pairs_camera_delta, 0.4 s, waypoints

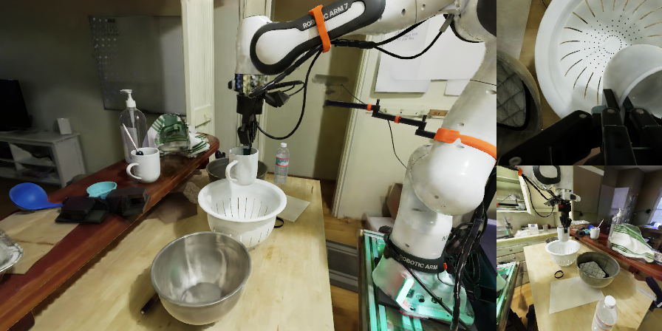R -2 -41 723, -4 93 37, -28 34 -90, 7. Camera 512, 4 -93 -37

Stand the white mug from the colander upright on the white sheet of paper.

position x=+75 y=-24 z=+99 rotation rx=-0.4 ry=+11.7 rz=+4.7 grip=-7
